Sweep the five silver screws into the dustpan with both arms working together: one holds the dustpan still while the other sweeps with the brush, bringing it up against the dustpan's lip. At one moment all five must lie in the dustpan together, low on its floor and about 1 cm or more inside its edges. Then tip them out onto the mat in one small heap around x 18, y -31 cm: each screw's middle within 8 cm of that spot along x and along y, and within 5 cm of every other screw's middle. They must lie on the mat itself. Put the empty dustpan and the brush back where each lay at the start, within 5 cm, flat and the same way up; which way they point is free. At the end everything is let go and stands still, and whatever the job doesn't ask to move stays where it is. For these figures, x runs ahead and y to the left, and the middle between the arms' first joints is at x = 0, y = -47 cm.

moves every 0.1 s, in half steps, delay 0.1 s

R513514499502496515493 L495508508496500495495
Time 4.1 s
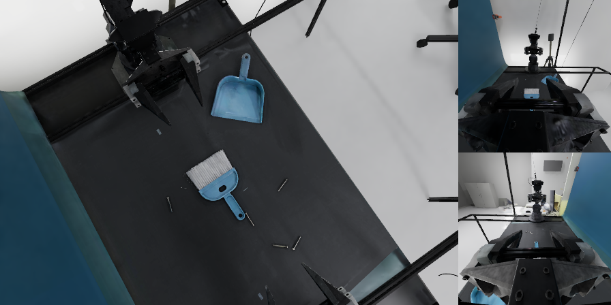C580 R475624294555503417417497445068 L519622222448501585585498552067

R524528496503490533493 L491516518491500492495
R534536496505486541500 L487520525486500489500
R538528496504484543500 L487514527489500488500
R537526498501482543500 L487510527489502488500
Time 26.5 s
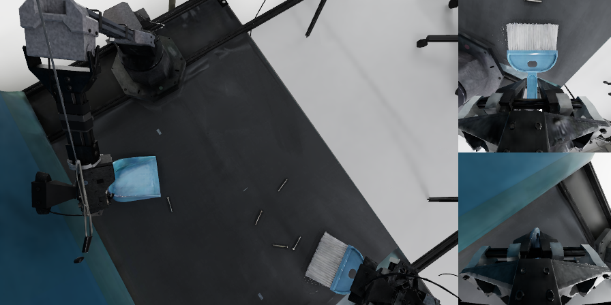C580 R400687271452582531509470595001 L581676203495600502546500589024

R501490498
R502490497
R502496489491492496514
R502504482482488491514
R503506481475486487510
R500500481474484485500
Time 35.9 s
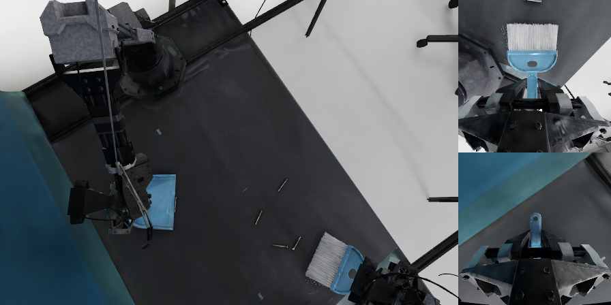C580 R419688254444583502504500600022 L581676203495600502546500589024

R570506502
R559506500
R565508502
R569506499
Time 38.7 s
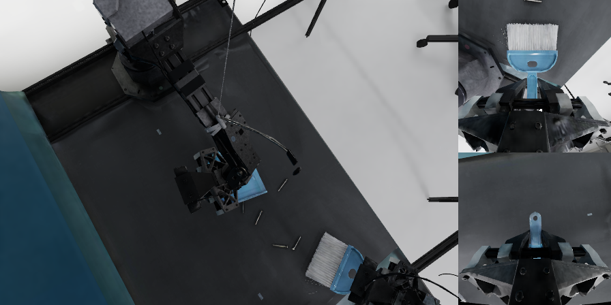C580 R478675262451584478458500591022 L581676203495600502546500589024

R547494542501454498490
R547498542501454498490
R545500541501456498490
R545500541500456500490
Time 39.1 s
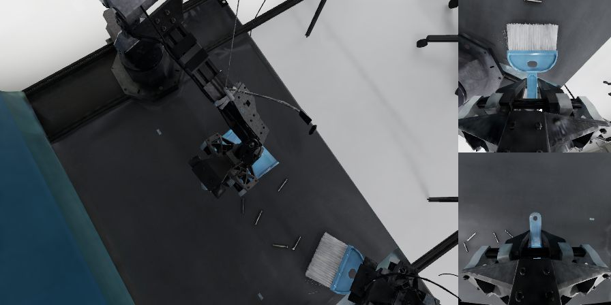C580 R487674269460585465434500575022 L581676203495600502546500589024

R544500542502454501490
R544502542503454499490
R545502541503454499490
R545502541503456499490
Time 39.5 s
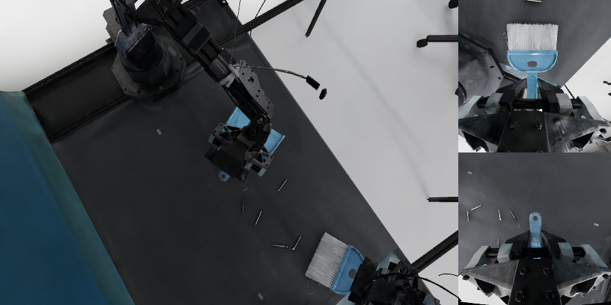C580 R496674275472585456415500553022 L581676203495600502546500589024

R545502541502456501490
R545502541502456501490
R545502541503454499490
R545504541503454499490
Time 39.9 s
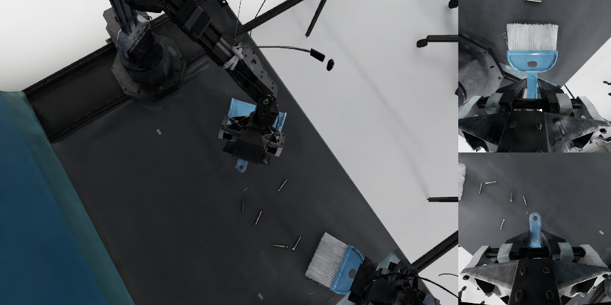C580 R506674281486586451404500527022 L581676203495600502546500589024

R546502539503456499490
R527504529503472499490
R523506527503476499490
R522506526502474501490
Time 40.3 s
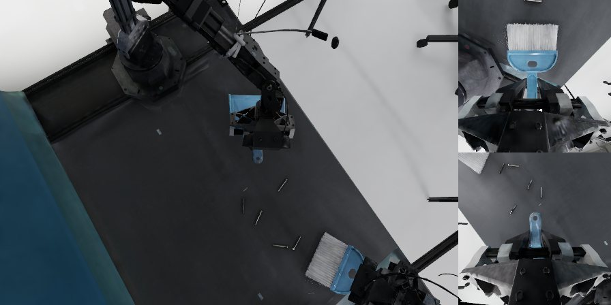C580 R514673286498586449400500504022 L581676203495600502546500589024

R526506526502474501490
R516504520503482499490
R511506516503486499490
R509504515503488499490
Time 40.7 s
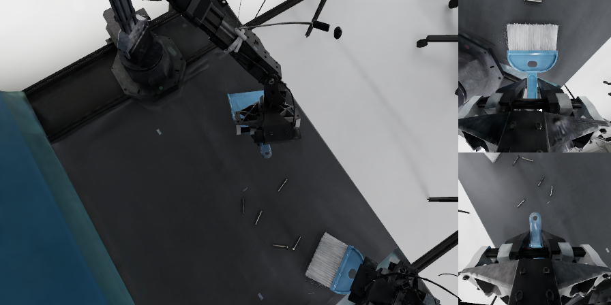C580 R518673289505586450401500490022 L581676203495600502546500589024

R511506516502486501490
R510506518502486501490
R509506515503488499490
R509506515503488499490
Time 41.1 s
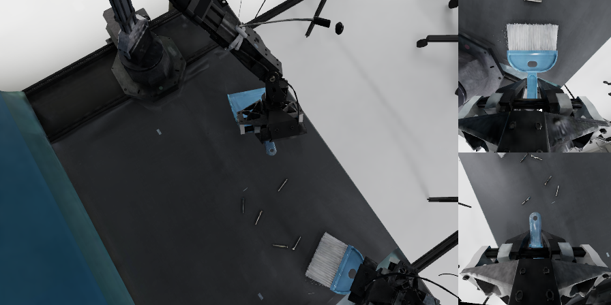C580 R521673291509586450402499481022 L581676203495600502546500589024

R507506514503490499490
R504506512503494499490
R497504508
R494504506
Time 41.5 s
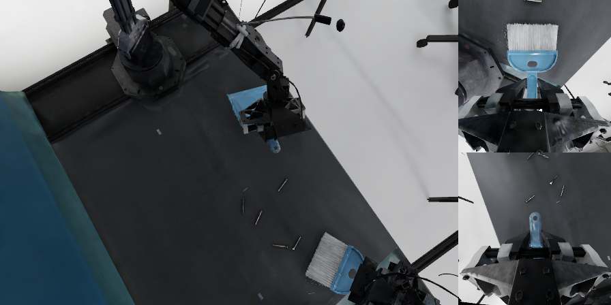C580 R523674293512587451403500476022 L581676203495600502546500589024

R495504504
R495506504
R495506504
R493504503
hold
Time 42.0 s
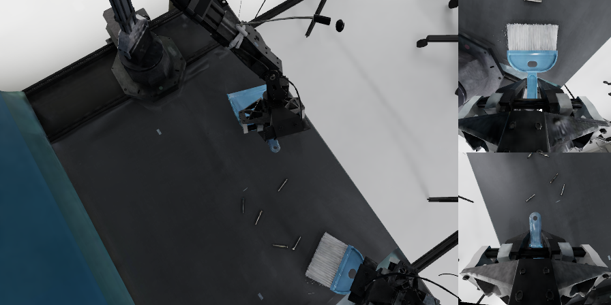C580 R523674293512587452403500476022 L581676203495600502546500589024

hold
hold
hold
R519502512500484500490
R538502527500466500490
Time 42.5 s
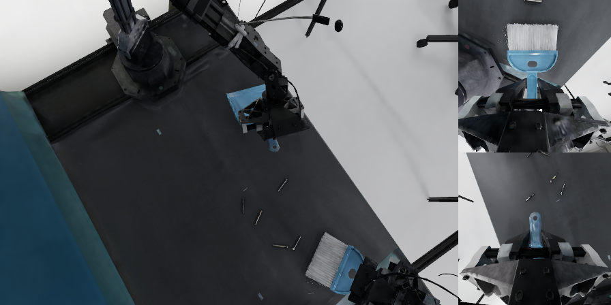C580 R523674293513587452403500475022 L581676203495600502546500589024

R550504537502456501490
R556506543502454501490
R558506542503456499490
R561508539503456499490
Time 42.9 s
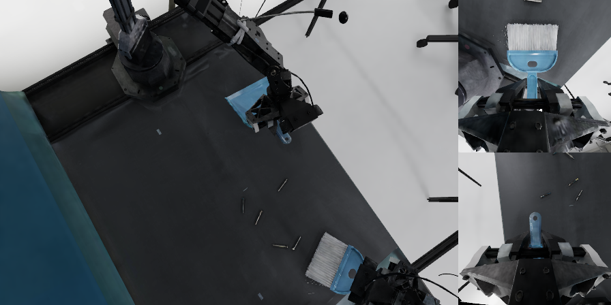C580 R530675299523588458413499450022 L581676203495600502546500589024

R564508537502456497490
R568504539502456497490
R568506539502456497490
R568506539504458498490
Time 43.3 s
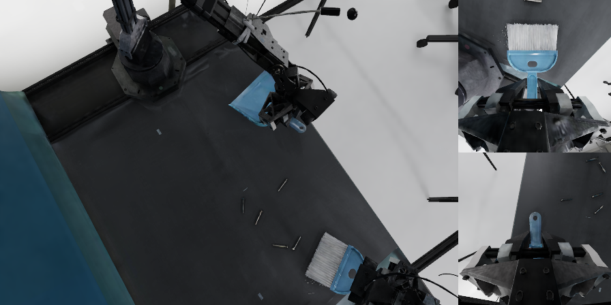C580 R538676305533588467431499428022 L581676203495600502546500589024

R568504539504458498490
R568504539504458498490
R568502539502458497490
R570502540502458497490
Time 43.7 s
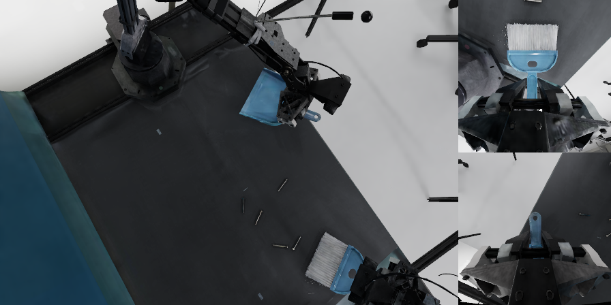C580 R548678312540589478455498411022 L581676203495600502546500589024

R570502540504458498490
R567502540504458498490
R566502542504458498490
R566502542504458498490
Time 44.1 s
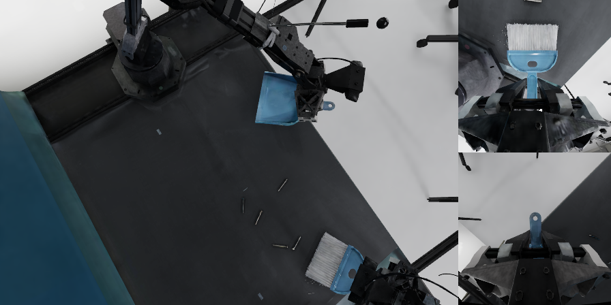C580 R558679318543590491482499402022 L581676203495600502546500589024

R566502542504458498490
R566502542506458499490
R565504544506456499490
R566504545504456498490
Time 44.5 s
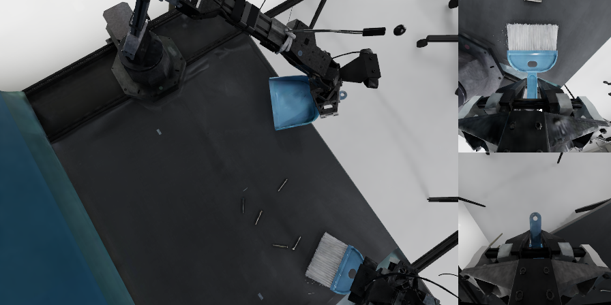C580 R567680324543590504510500400022 L581676203495600502546500589024

R566506545504458498490
R565508544503458499490
R569516549502458501490
R572522551502460501490
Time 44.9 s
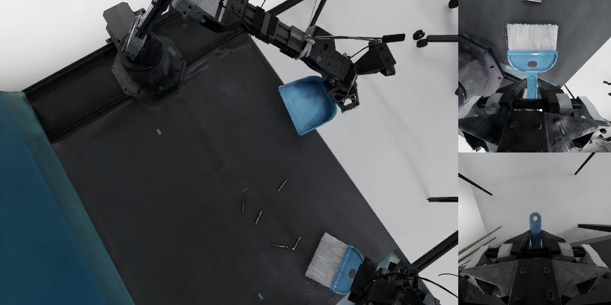C580 R577684331539591516537500407022 L581676203495600502546500589024

R553512539502474501490
R555510540501486503490
R563514538496492507490
R551510532497494505490
